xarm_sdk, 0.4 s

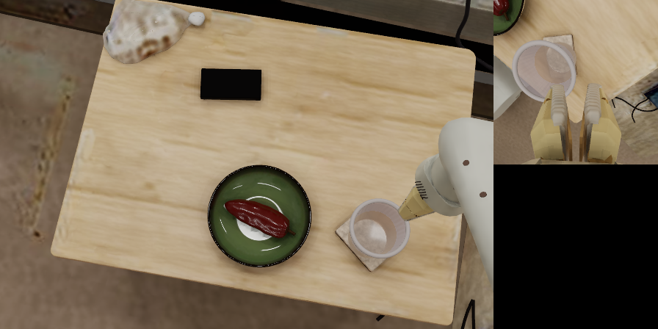R 506 -287 176, -10 10 -99, 70 -70 -14, 34. Camera 237 -45 1233, 26 5 -96, 19 -98 0
arm.set_servo_cartesian([505.9, -287.2, 176.0, -171.8, 0.2, 45.2])
arm.set_gripper_position(190)

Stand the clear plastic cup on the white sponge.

arm.set_servo_cartesian([507.9, -321.7, 203.3, -171.9, 0.0, 44.8])
arm.set_gripper_position(193)
